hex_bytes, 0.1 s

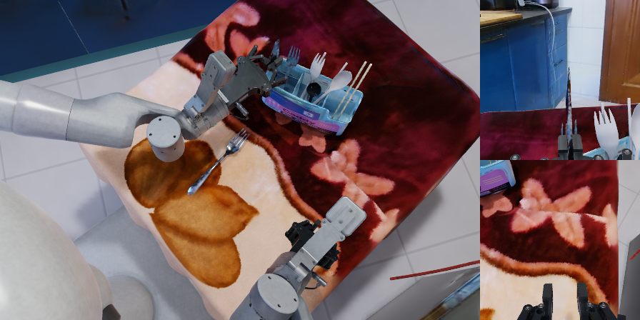R 139 849 131, 43 74 51, 76 0 -65, 22. L 68 847 456, 77 3 64, 64 -3 -77, 4. Camera 1020, 0 96 29, 100 0 0

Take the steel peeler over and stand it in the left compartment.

800800800800800800B037DB7FA8098087F47FDFFF
